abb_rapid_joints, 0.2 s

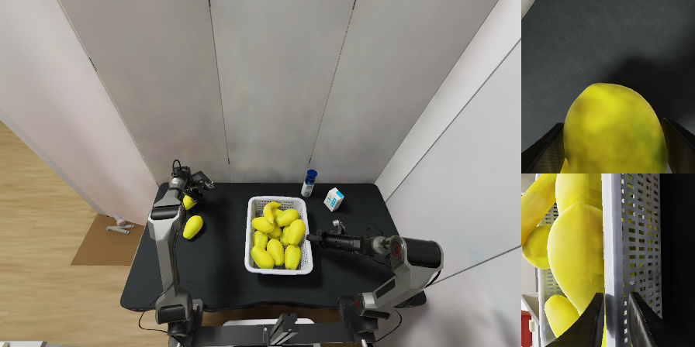R joints -8 95 -22 95 53 -79, 260 -166 104, 38 77 -52, -3 -55 -83, 14. L joints 6 132 -106 1 56 50, 503 361 64, 19 3 -98, -69 -71 -16, 68. Camera -125 70 977, 64 -3 -76, -2 -100 3
T_ROB_R: MoveAbsJ [-8.4,94.8,-21.5,95.1,53.2,-79.3], vmax, fine, tool0;
T_ROB_R: g_MoveTo 14.2;
T_ROB_L: MoveAbsJ [5.5,132.2,-105.9,0.6,56.3,50.4], vmax, fine, tool0;
T_ROB_L: g_MoveTo 67.7;

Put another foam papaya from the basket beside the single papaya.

T_ROB_R: MoveAbsJ [-8.5,94.7,-21.5,95.0,52.6,-78.8], vmax, fine, tool0;
T_ROB_R: g_MoveTo 5.5;
T_ROB_L: MoveAbsJ [6.2,134.6,-107.3,-0.4,55.0,51.7], vmax, fine, tool0;
T_ROB_L: g_MoveTo 44.8;
